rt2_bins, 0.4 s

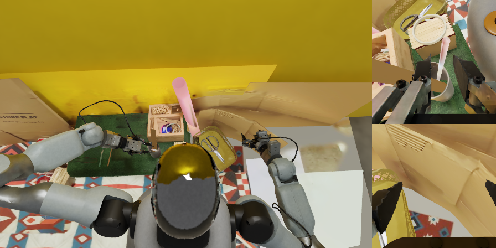R 416 -335 148, 77 21 -60, 27 -96 1, 92. L 292 161 190, 3 -74 -67, -96 17 -24, 24. Camera -2 6 1232, 38 0 -92, 3 -100 2

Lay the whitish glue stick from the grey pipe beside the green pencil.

0 128 128 128 128 128 128 0 129 128 127 128 128 128 255
